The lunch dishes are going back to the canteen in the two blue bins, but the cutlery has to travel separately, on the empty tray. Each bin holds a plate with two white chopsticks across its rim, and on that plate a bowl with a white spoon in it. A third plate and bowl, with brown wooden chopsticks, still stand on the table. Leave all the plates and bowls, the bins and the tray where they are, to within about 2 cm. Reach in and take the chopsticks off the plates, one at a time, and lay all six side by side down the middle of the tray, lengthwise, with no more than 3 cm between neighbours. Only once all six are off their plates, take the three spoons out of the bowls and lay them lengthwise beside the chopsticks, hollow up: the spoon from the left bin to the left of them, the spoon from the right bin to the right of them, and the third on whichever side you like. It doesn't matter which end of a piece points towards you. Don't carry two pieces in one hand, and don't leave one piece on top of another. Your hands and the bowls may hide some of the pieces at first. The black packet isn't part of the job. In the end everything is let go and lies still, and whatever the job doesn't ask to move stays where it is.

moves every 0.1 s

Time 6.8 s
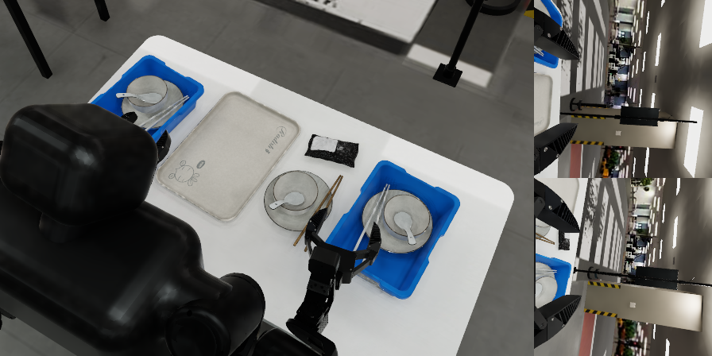C559 R547741381537501593592490463094e473732256 L440749445555484582583495444095e368740324

R497505500496501502460
R494509500491501505460
R489515501489501506460e517489484
R488519501489502506460e524489483
R484525502488501507460
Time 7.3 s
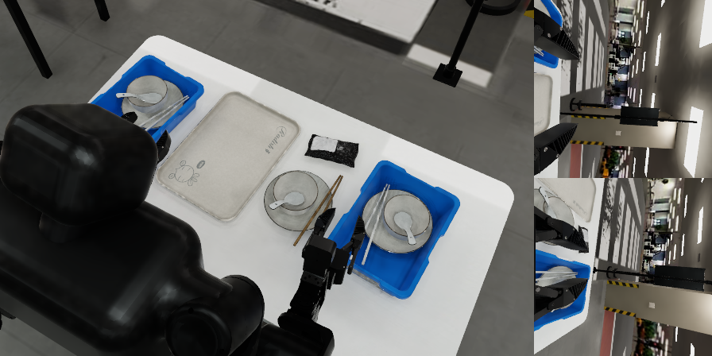C559 R544749381539521590592493461041e479729251 L440749445555484582583495444095e368740324

R485524502488501507466
R486524502488501507479e521500498
R487522502489501507491e526501500
R486522503488501506500
R486522503489502506500
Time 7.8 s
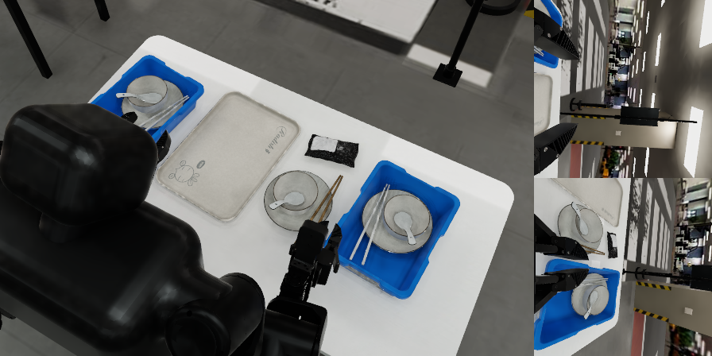C559 R537764381538546580591495459014e486731253 L440749445555484582583495444095e368740324

R486521504490501507500
R487523503489501507500e513514519
R488521503489502507500e514516522
R488522503488501506500
R489523503488502506500
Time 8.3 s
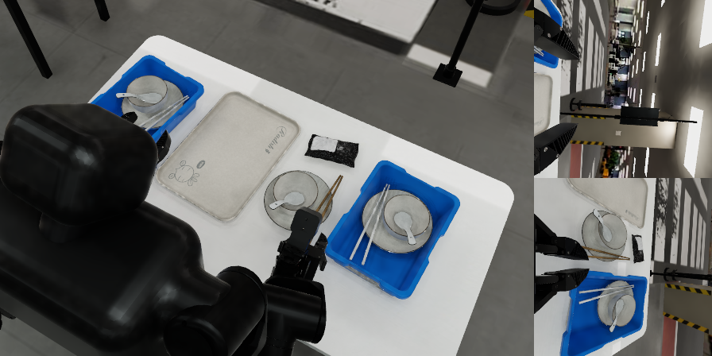C559 R531777381533567566590498457014e489739264 L440749445555484582583495444095e368740324

R488523504489502507500
R493512504494501504500e506508517
R495511503495501504500e509506514
R496516499493501504500
R495515501493501504500
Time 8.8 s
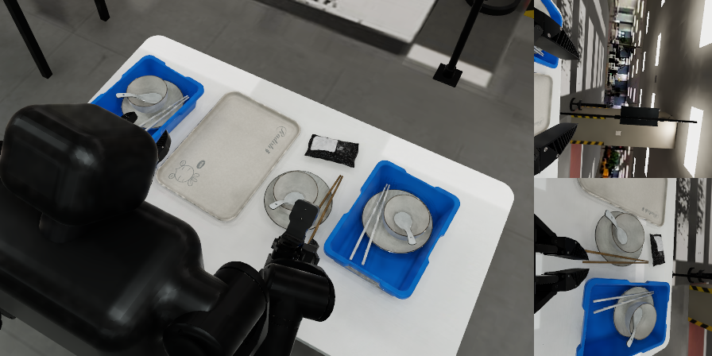C559 R526785381528579555590500456014e490744275 L440749445555484582583495444095e368740324

R497508502496501502500
R500507503
R500509502499501501500e516498498
R500510501e519498497
R503509501498500500500
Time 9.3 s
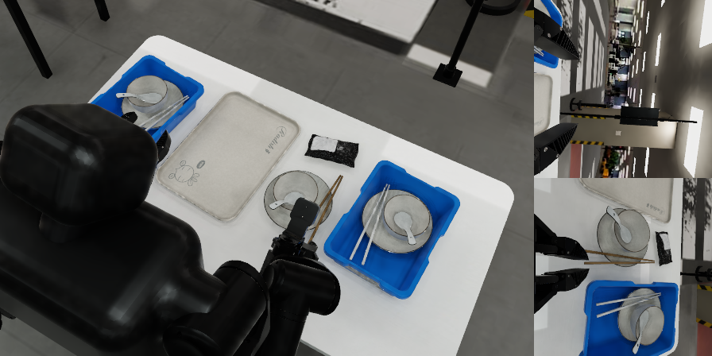C559 R526789382527581552589500454014e493745277 L440749445555484582583495444095e368740324

R500508502
R500507503e514498500
R501507502499500501500e518497498
R501505500
hold
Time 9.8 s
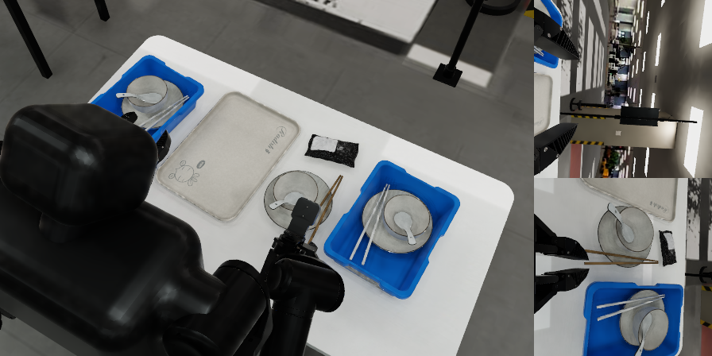C559 R526792383526582551589500454014e498744277 L440749445555484582583495444095e368740324

hold
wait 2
R502507505
R504513509
R504518511
R504520512500499500500e518498505
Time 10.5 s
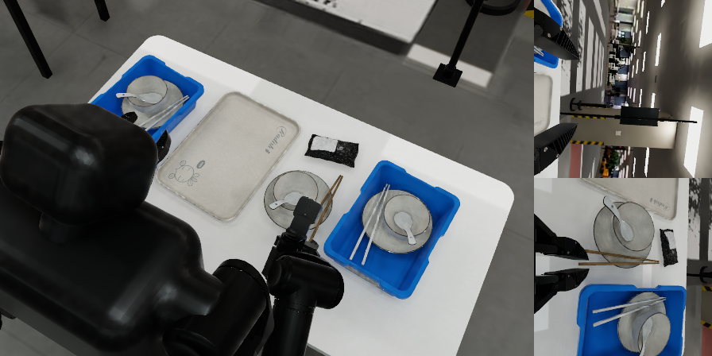C559 R528798387526582552589501454014e500744279 L440749445555484582583495444095e368740324

R503520510e518497505
R504518507
R501514507
R501508504
R501507502499499500500
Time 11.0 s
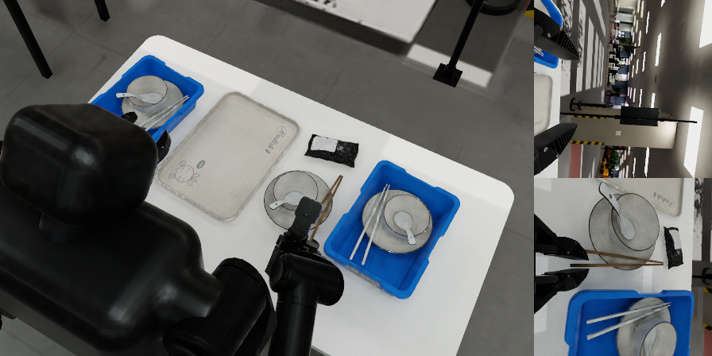C559 R529805391525582551589501455014e505744281 L440749445555484582583495444095e368740324

R502507502
R502507503
R501507503
R501507502
R502507502
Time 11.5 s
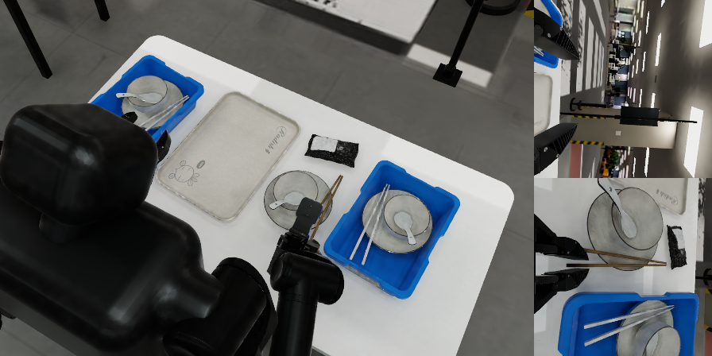C559 R529808392525582551590500456014e506744282 L440749445555484582583495444095e368740324

R501506501
R501503501
hold
hold
hold
hold
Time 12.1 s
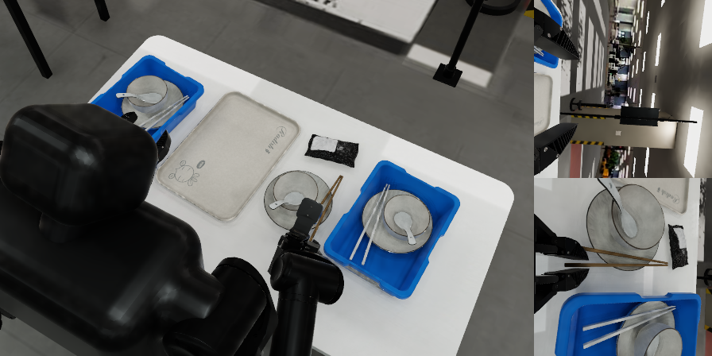C559 R530809392525582551590500456014e506744283 L440749445555484582583495444095e368740324

R500500500500500500486 L500500500500500500460
R500500500500500500486 L500500500500500500460
R500500500500500500492 L500500500500500500460
L500500500500500500460
L500500500500500500460
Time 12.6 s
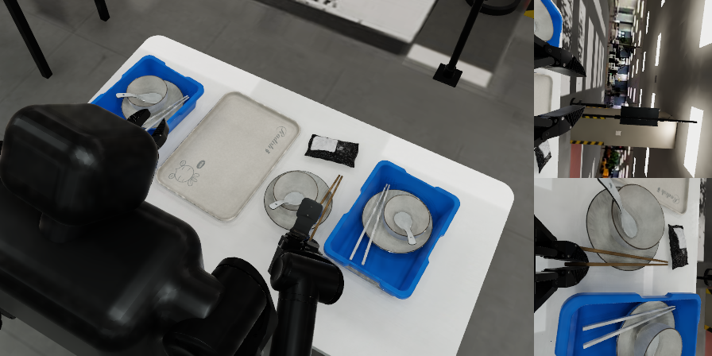C559 R530809392525582551590500456005e506744283 L440749445555484582583495444042e368740324

L500500500500500500465
L500500500500500500478
L500500500500500500490
hold
hold
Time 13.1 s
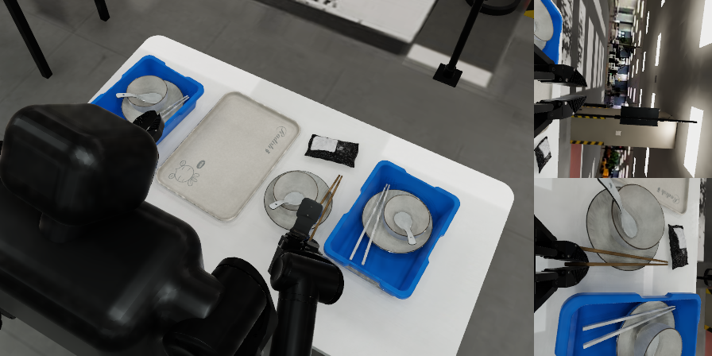C559 R530809392525582551590500456005e506744283 L440749445555484582583495444014e367740324

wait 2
R500492500 L496499502498500502500
R500484499 L492498504496501504500
R498472503 L488499505494501505500e466492509
R494466506 L487502506493501506500e458490514
R495472508502500501496 L494501502496502505500
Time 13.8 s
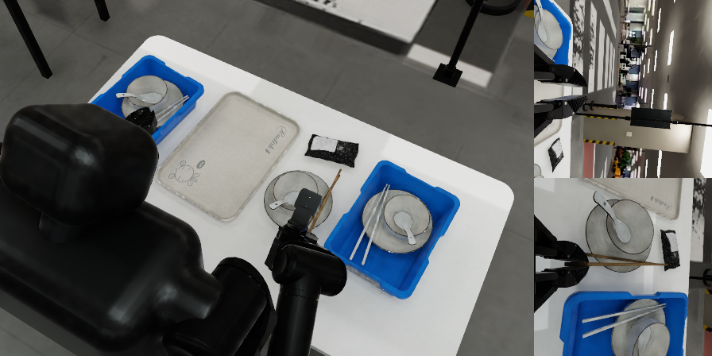C559 R528799393525583551590500456005e504745286 L436750448557495582582496443014e356737327

R489477512503501502496 L494503502496501504500
R482479515502502503496e496504515 L491509504494501505500e471491515
R477478519502501504496e499503518 L490508504494501505500e466489520
R480480518501501502496 L493510503494503506500
R475481519502501503496 L491512504493502507500
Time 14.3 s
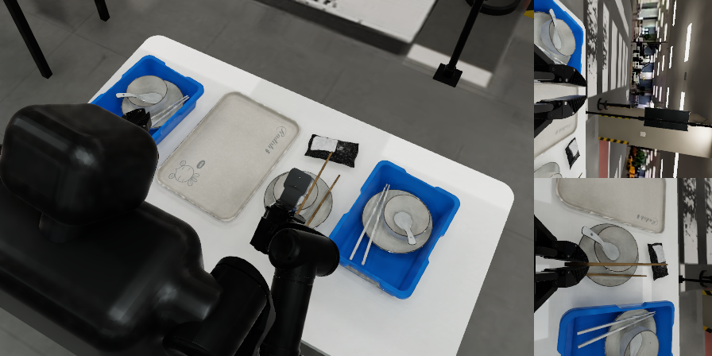C559 R519789400522582552588506453005e501748294 L432755450558510581581497442014e345733333

R482487513502500503496e500501511 L492507504496501505500
R485489511501500502496e507499508 L492507504495501504500
R485491513500501502496 L490513504492501506500e484492512
R475491518502501504496 L488512506492501508500e483492514
R476494517502501503496e500500512 L488512506492502508500
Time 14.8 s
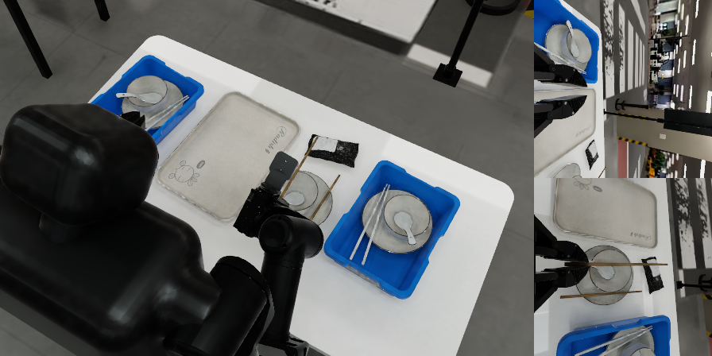C559 R509783408519582554587512452005e498749301 L427761452558527577580498441014e339730338

R476502517501501503496e507499509 L487512506492502507500
R477508516500500503496 L488512507493502507500
R477510516500500503496 L488512507493501507500
R477510517501501503496e503499509 L488511508493501507500
R476510516501501503496e507498508 L488510508493502508500
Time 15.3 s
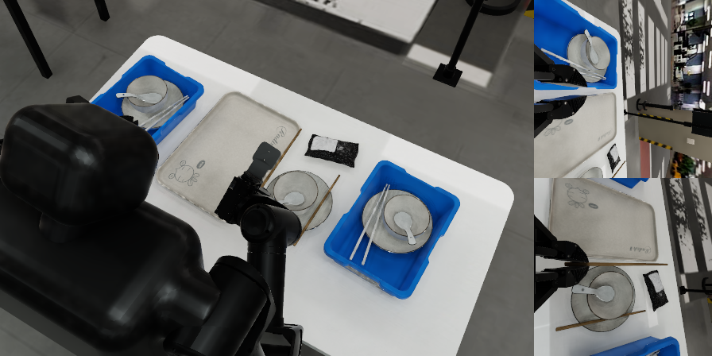C559 R497787417515582555585517451005e499748306 L421770455555546570579499438014e335728346

R476511514500500502496 L488510508492502508500
R477510516501500502496 L489510508492501507500
R476509517501501503496e502499512 L489511509493501507500
R477510516501501503496e505498513 L489512509493501507500
R478511515501500502496 L488513509493501507500
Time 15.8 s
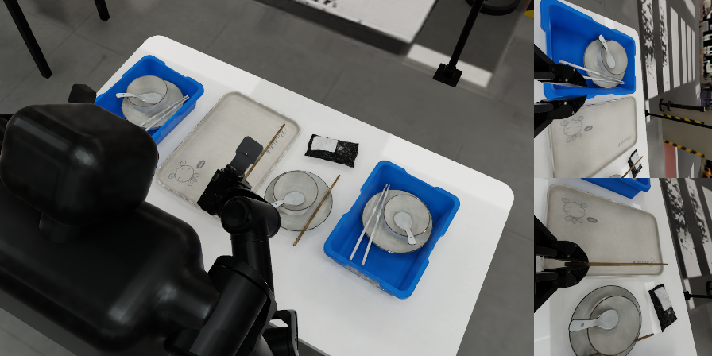C559 R486792425513581557584522450005e499748312 L415777457550563560577500436014e333728357

R477512515501500503496 L489513509493501507500
R476511515501501503496e500498515 L489513508492501507500
R478512515500501503496e503497517 L490513508492502507500
R478513515500500502496 L490513508492502507500
R477512516501501503496 L491514507492501507500
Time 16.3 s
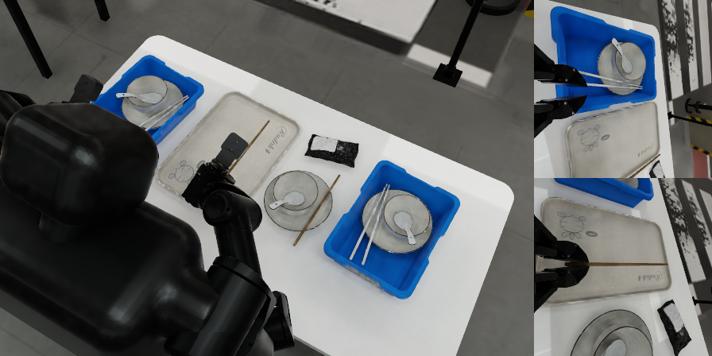C559 R475798434509581558581527449005e496747319 L409785460542578547575500434014e334728369

R477512515501501503496e497496517 L491514507493501507500
R487508508e508496513 L495508505496501504500
R490507507 L497508504497501503500
R489508508500500501496 L497510503495501503500
R486507509 L496510503495501504500
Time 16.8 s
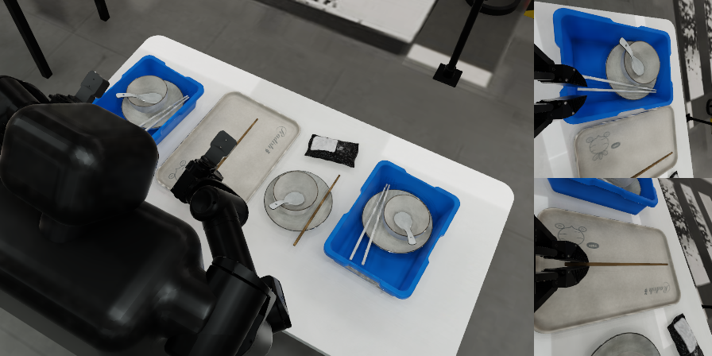C559 R467803439507581559580530448005e495746325 L406791462536585539574500433014e336727378

R493505505e508495511 L498505504498501502500
R494505504500501501496e512495511 L500505502
R497507504 L500506502
R494506503 L500506501499500501500
R494505503 L500505501e499496507
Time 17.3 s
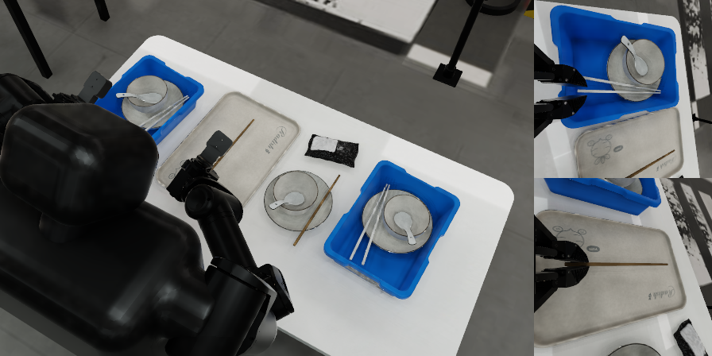C559 R465805441507581559579531448005e496744329 L406794463535586538574499433014e336727380

R495504503501500501496e508496508 L501504502e498495507
R495505503e510495509 L500505502
R497505503 L500505501499500501500
R497503501 L500502502
hold
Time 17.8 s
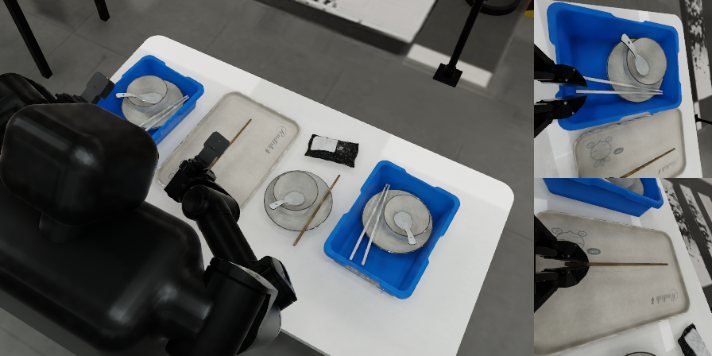C559 R463807442507580559579532448005e498743332 L406795464534586537574500433014e337726382

hold
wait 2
R499503502 L503506503
R498505504 L507512506
R498507504 L510517507500501500500
R498507504e505495509 L510517505
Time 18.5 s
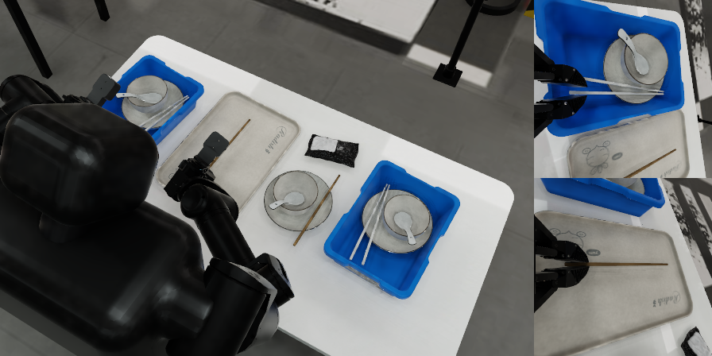C559 R462809444506580559579533448005e497742333 L408800466533587537574501432014e339727385

R499507503e507494510 L508515504
R502504502 L506508502
R501504500 L505506502
R500505500 L504507502
R499505500 L503508501
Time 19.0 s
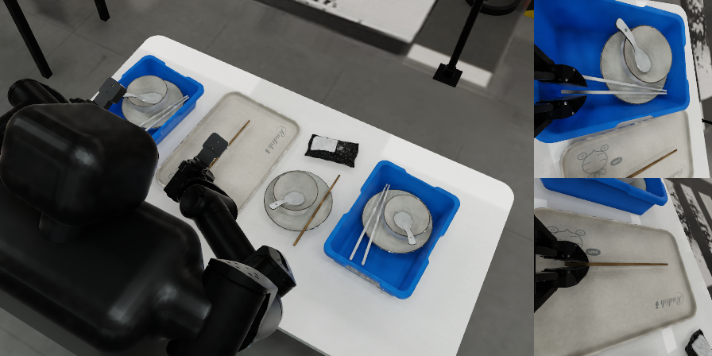C559 R461812445506580559579532448005e498741336 L410805468533587537574501432014e341729386

R499504501e505496506 L503508501
R499504501e507495507 L504507501
R501504501500499499496 L504507501
R501504500 L503506501
R501502500 L502504500
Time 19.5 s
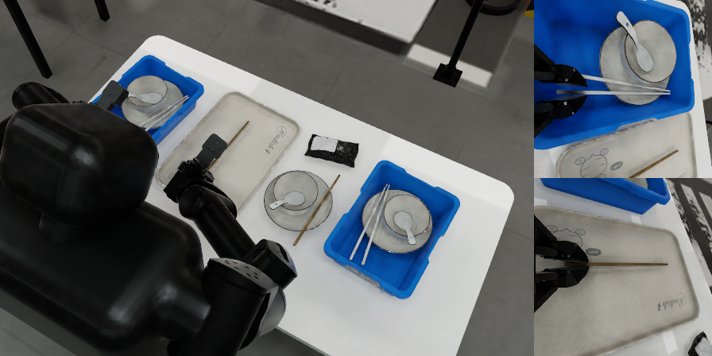C559 R461813445506580559579532448005e499739338 L411808468533587537574501432014e342730386

L503502499
L503500500
hold
hold
hold
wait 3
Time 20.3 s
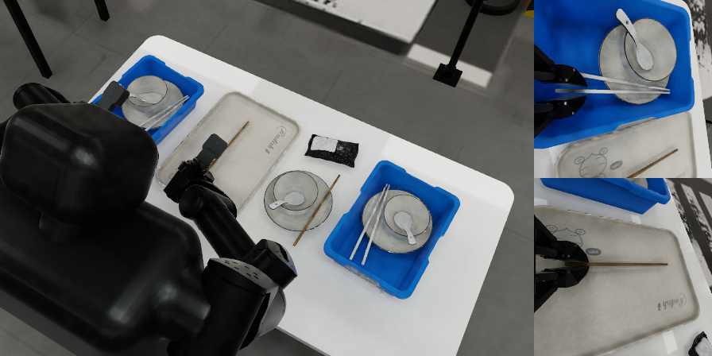C559 R461813445506580559579532448005e499739338 L412808468534587537574500432014e343730386

R500500500500500500514 L500500500500501500486
R500500500500500500509 L500500500500501500486
R500500500500500500506 L499500500500500500492
L499500501500500500495
L499500501500500500495
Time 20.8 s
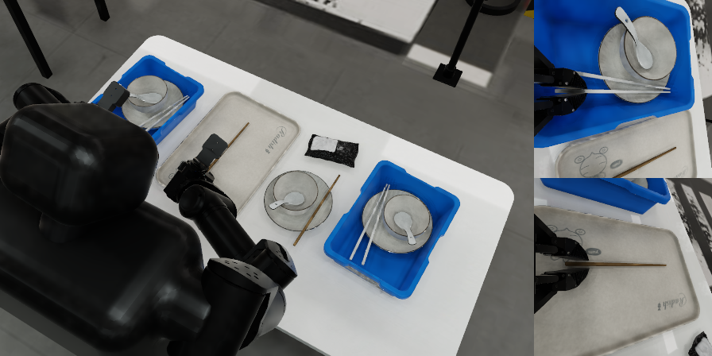C559 R461813445506580559579532448013e499739338 L412809468534587537573500432006e343730387

L499500500500500500495
R502493498 L499494500
R505485497 L500489500
R513474490500500499500 L500482500
R520466484499500498500 L500478499
R525462478499500496500 L508471498500499499495
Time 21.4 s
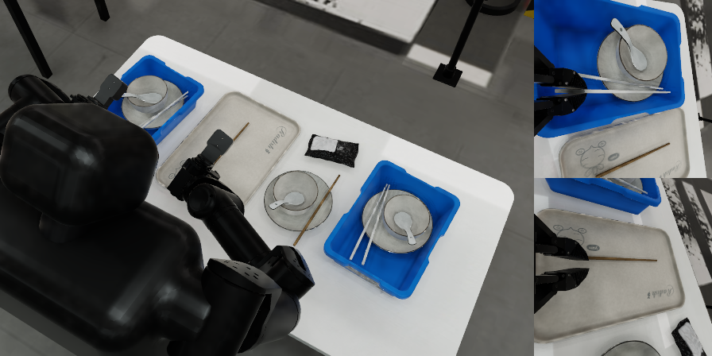C559 R467802439509581558580529448013e508739334 L412801467534587536573500432006e342729387

R527460474499500495500 L515468495499498499495
R524467476499499496500e532493484 L522472495498498497495
R520473480500499497500e527493487 L523477496499498497495
R519477481499500497500 L522481495499498497495
R518482481499500497500 L523483494498498497495e513504508
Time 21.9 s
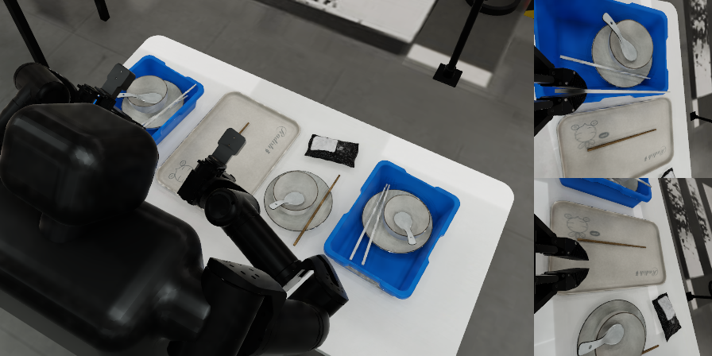C559 R478788427514582555582521447013e522736326 L422790463535587534576495435006e350734388

R520485482500500497500 L521486495498498498495e511502509
R521493479499500497500 L519495496498498499495
R521499478499500497500 L522501493498498498495
R521501478499500497500 L522505492498498497495e508503502
R521501479499500497500 L521507492498499498495e502499504
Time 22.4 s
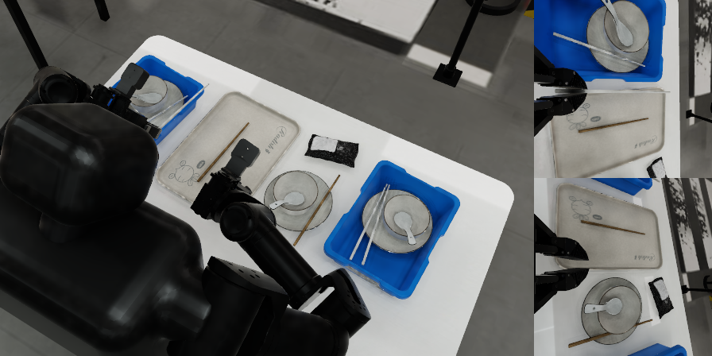C559 R489786417518582554583516447013e530734317 L432788460537587533578490438006e356737390

R521500479499500497500 L518509492498499499495
R521500479499500497500 L521507492498498498495
R522500479499500497500 L522507491498498498495
R521501479499500497500 L521507492498499498495e502498506
R521502479499501497500e509494478 L520509493497499498495e498495508
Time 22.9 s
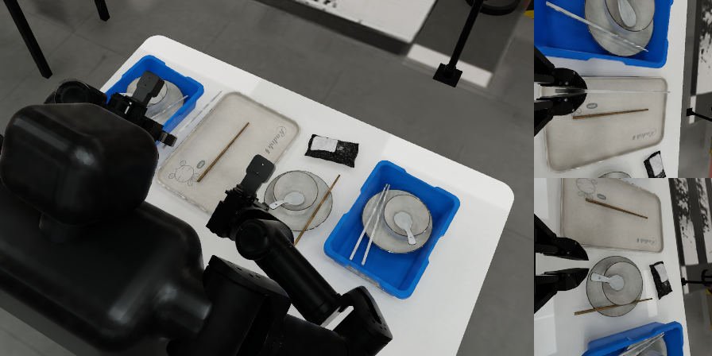C559 R499787406523582552584510447013e537729307 L442792457538587531580486441006e360738390

R520503479499500497500e508494478 L515513494498499500495
R521505479499500497500 L518513492498498499495
R522506479499500497500 L519513492498498498495
R520506479499500497500 L518513493498498498495e507503500
R520506480499501497500 L517513493498499498495e507502501
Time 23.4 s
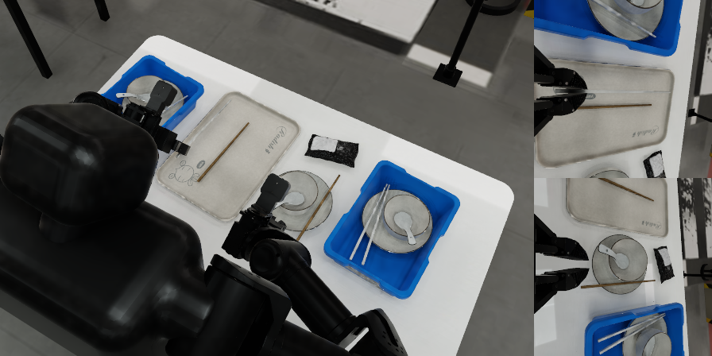C559 R510790395527582550585505447013e542725296 L450799454539587529582482445006e364740390

R512504488 L510508495
R511504490499500498500 L509507496499499499495
R512504489 L511507496
R513505488500500498500 L511509494498499499495
R508503492 L508505496
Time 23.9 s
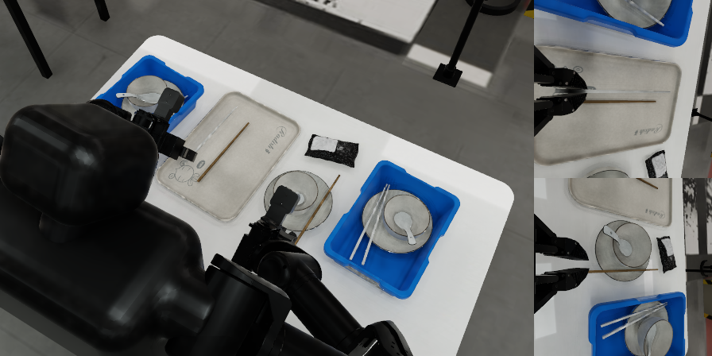C559 R516793390529582549585502447013e544721291 L454803451539588528582480447006e367741389

R505504496 L506505498
R505506498500500499500 L506505499
R506507497 L506506497
R505507497 L505505498
R506506498 L505505498
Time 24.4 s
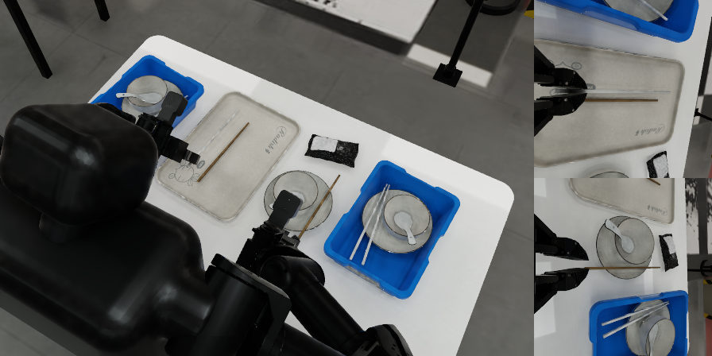C559 R517795389529582549585501447013e544721290 L455806451539588528582480447006e368742389

R506507498499501499500 L505505498
R506506497 L505503498499500499495
R503503498 L503502498
L502500499
L502499499
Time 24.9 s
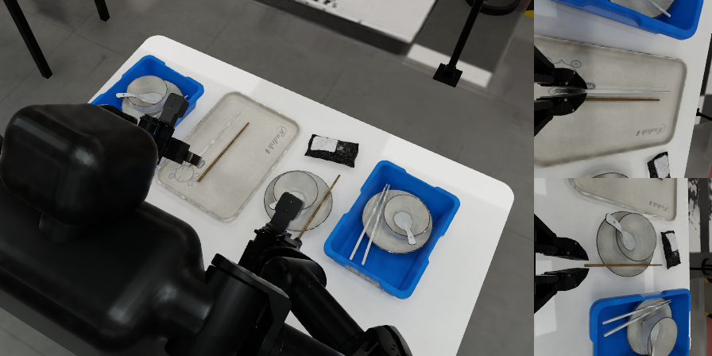C559 R519797388530582549585500447013e544721290 L456807451540588528582480447006e368742389

L502500499
L502500499
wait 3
R503505505 L500503499
R506510511 L499506498
R507513514 L498509497
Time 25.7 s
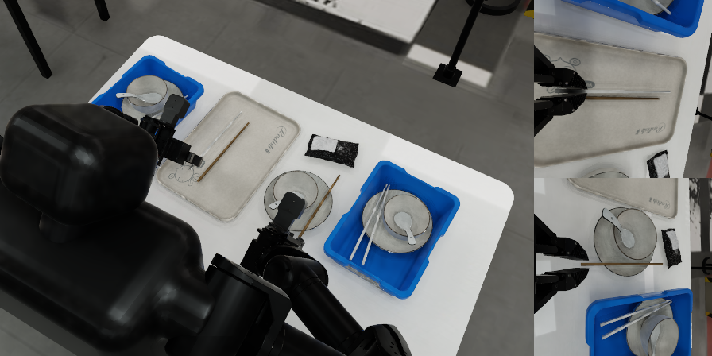C559 R521800390530582548585500447013e544722292 L457808450541587528582479447006e369742389

R507514513 L497510496500501500495
R506513510500499500500 L496509496
R503507506 L496506498
R502505504 L498506499
R500507504 L498506500
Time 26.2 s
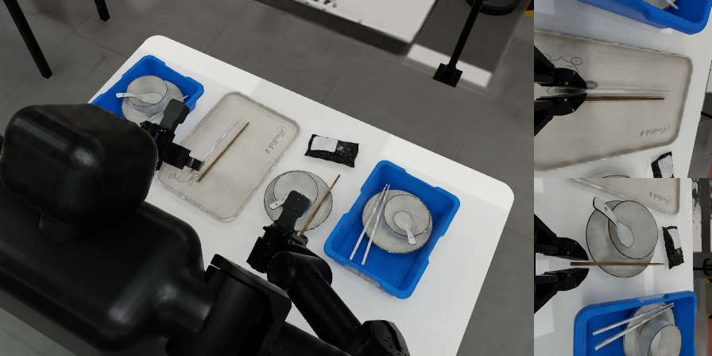C559 R523805394530582549585500447013e543724294 L457811449541587527582478446006e368742388

R501508504 L498506499
R501506504 L499505499
R501506504 L499505499
R500506503 L499505499
R500506503 L499505499
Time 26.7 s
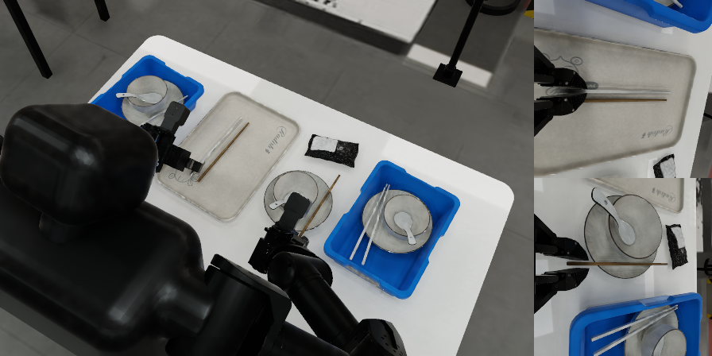C559 R524809395530582549585500447013e541725295 L457813449541587528582479446006e368742388

R500503503 L500503499
R500500502 L500502499
R499499502
R499499502
R499499502
R499499502
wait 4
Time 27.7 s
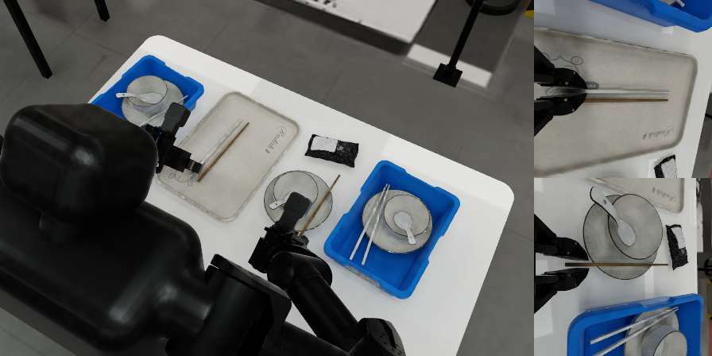C559 R524809395530582549585500447013e541726296 L457814449541587527582479446006e368742388

R500500500500500500487 L499500500500501500514
R500500500500500500487 L499500500500501500508
R500500500500500500493 L499500501500500501506
R500500500500500500495
R500500500500500500495
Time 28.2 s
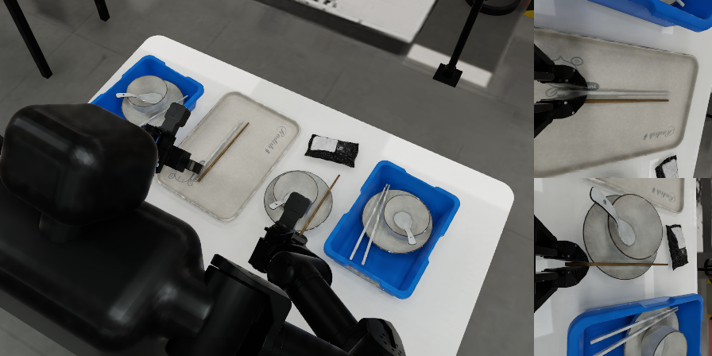C559 R524809395530582549585500447005e541725296 L456814449540587527581479446013e368742388

R500500500500500500495
hold
R501492499 L499494500
R502484499 L498490501
R501471501 L495483504
R499463503 L491480505
R485461514502500503496 L483475508503502501500
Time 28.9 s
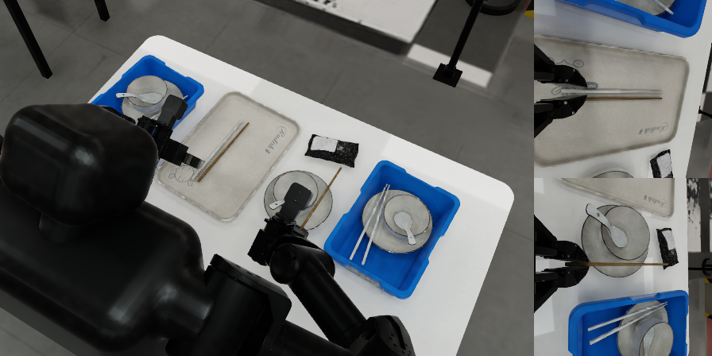C559 R523798396530582548585501447005e544723296 L455806450541587527581479445013e366741389

R472463524503500505496 L475473508504503501500
R467468527503499505496 L469472510505503501500
R471473524503499505496 L468473510505504502500
R476480520502500504496e488513515 L469476509505504502500
R478485518502500503496e486513514 L471478509504504501500
